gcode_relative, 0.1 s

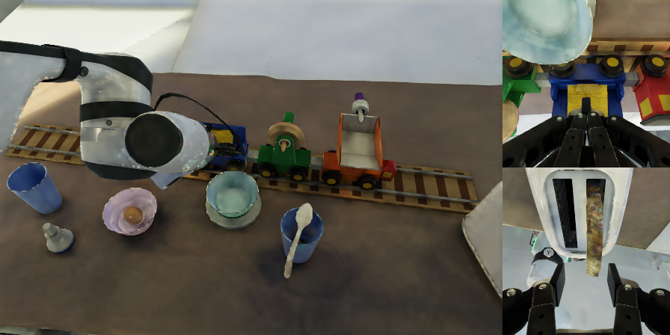R 372 -491 269, -50 -8 -86, 22 -98 -3, 44. L 529 153 125, 65 -3 -76, 7 100 2, 1. Camera 9 2 705, 63 8 -77, 9 -100 -3

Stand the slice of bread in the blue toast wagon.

T1 G91 G1 X0.0 Y0.0 Z0.0 A0.0 B0.0 C0.0 S44.1
T2 G91 G1 X-0.5 Y-0.3 Z0.0 A-0.1 B-0.1 C-0.1 S0.0
